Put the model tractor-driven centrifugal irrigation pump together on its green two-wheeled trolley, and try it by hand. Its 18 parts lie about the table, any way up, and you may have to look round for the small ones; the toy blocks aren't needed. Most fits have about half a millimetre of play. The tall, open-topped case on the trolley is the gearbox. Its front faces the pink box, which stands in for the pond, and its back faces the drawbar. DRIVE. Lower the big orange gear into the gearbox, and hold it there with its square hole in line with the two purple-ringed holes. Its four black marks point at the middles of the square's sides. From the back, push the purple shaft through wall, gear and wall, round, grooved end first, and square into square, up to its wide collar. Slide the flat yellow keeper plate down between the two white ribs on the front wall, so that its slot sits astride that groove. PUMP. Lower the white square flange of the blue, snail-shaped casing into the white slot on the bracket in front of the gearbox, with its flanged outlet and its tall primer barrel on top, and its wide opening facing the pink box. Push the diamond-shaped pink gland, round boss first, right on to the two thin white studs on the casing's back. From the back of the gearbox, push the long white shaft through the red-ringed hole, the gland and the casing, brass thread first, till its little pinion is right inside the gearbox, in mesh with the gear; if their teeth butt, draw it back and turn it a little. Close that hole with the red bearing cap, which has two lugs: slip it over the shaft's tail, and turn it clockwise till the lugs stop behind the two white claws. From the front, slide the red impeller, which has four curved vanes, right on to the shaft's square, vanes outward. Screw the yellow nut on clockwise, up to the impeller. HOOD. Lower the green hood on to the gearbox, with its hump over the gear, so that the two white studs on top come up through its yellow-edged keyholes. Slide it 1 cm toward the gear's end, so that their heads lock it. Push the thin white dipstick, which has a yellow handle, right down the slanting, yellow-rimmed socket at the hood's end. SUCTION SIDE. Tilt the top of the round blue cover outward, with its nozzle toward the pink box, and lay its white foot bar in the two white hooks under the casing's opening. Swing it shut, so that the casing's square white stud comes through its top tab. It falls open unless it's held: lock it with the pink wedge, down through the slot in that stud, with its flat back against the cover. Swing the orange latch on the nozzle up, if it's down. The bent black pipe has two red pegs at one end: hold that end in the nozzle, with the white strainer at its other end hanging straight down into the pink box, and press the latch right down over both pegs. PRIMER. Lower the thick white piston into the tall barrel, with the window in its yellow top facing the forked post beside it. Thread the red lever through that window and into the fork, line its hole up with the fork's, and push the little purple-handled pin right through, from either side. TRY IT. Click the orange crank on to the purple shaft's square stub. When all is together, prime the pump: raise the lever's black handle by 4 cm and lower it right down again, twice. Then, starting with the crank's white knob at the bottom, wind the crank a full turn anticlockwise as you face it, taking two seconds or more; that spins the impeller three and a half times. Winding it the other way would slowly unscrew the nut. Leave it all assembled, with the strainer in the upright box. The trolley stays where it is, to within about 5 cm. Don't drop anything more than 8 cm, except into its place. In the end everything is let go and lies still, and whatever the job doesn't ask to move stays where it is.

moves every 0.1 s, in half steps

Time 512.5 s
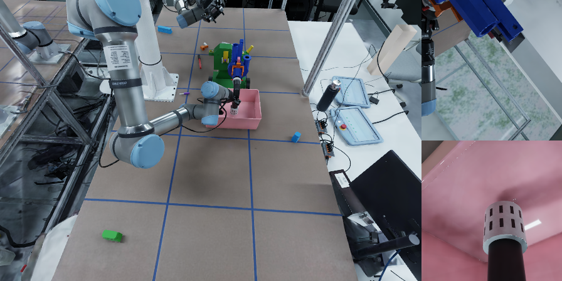C555 R534721472548570553427499568037 L506634528538503407574439528048

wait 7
R500500502
R500500504
R501500506
R501500508
R499500508
R499500510
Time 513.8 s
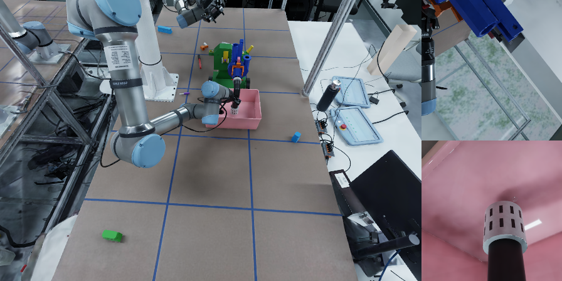C555 R534721473548570553427499568037 L506634528538503407574439528048

R499500508
R499500508
R499500508
R501498510
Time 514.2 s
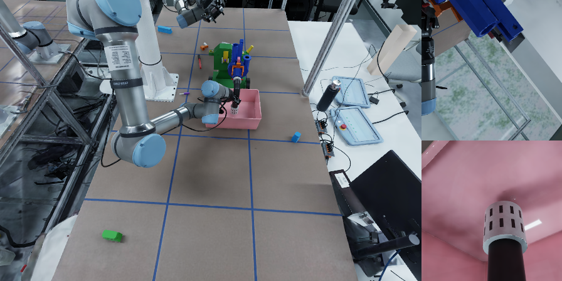C555 R534721474548570553427499568037 L506634528538503407574439528048

R501498508
R501498508
R501500508
R499500508
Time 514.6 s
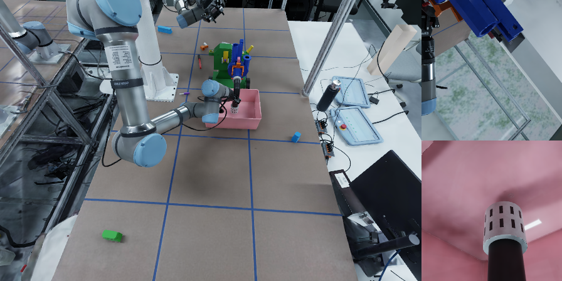C555 R534721475548570553427499568037 L506634528538503407574439528048

R499500508
R499500506
hold
hold
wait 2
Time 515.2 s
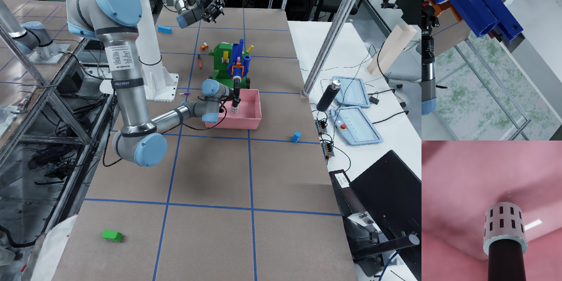C555 R534722476548570553427499568037 L506634528538503407574439528048

L504500496515498507480
L509502491527496513480
L517502486540494520480
L524502482548492523490
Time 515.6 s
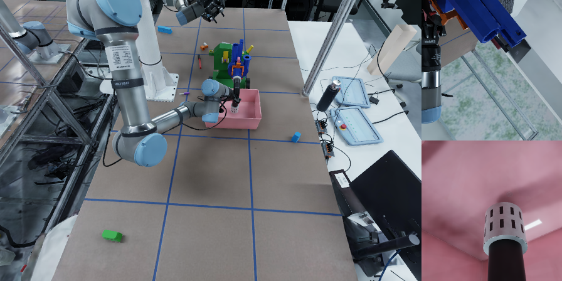C555 R534722476548570553427499568037 L507635526538514409577440523035

L528506477553490525487
L532510475553490525500
L526510479544492520500
L528512479542492520500
